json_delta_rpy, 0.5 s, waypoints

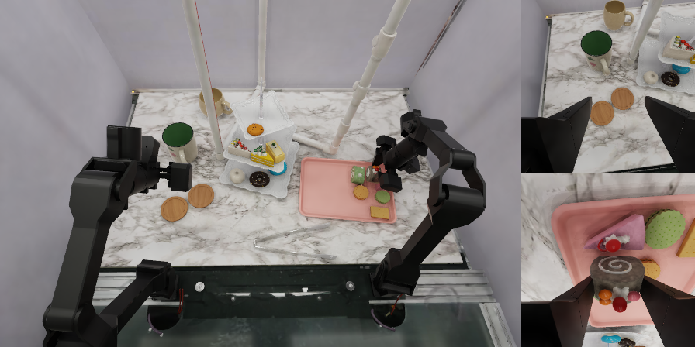R 339 -339 57, 3 26 -97, -99 15 1, 45. L 239 280 256, 60 -6 -79, -11 -99 0, 62. Camera -106 44 850, 49 -1 -87, -1 -100 0

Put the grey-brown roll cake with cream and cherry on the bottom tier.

{"right": {"position": {"x": -21.8, "y": 91.7, "z": 36.9}, "rotation": {"roll": 0.8, "pitch": -3.1, "yaw": -7.5}, "grip": 0.47}, "left": {"position": {"x": 0.0, "y": 0.0, "z": -0.1}, "rotation": {"roll": 0.0, "pitch": -0.1, "yaw": -0.1}}}
